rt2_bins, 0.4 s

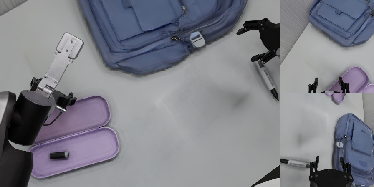R 330 -415 105, 43 54 -73, 86 -1 50, 69. L 533 22 88, 39 -29 -87, -86 -45 -24, 69. Camera 184 38 980, 23 -18 -96, -62 -79 0

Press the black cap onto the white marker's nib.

0 108 115 110 77 139 184 0 115 135 128 167 156 73 0
